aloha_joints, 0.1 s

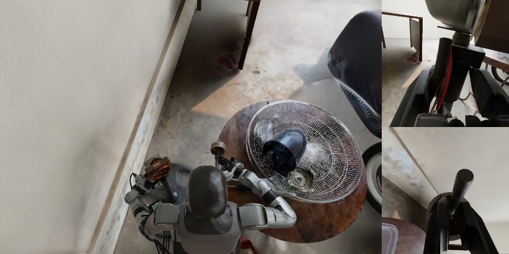R joints -16 -51 28 -18 -35 -15 3, 275 -53 151, 62 77 -16, 30 -4 95, 9. L joints -5 30 16 41 -43 -30 -81, 231 226 67, 75 -66 5, -66 -74 12, 40. Camera -92 44 1149, 46 2 -89, 1 -100 -2
[-0.086, 0.526, 0.285, 0.712, -0.757, -0.527, -1.418, 0.49, -0.278, -0.897, 0.485, -0.320, -0.604, -0.253, 0.046, 0.11]

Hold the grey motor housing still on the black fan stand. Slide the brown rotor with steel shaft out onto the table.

[-0.086, 0.526, 0.285, 0.712, -0.757, -0.527, -1.418, 0.00, -0.382, -0.771, 0.464, -0.276, -0.573, -0.044, 0.123, 0.00]
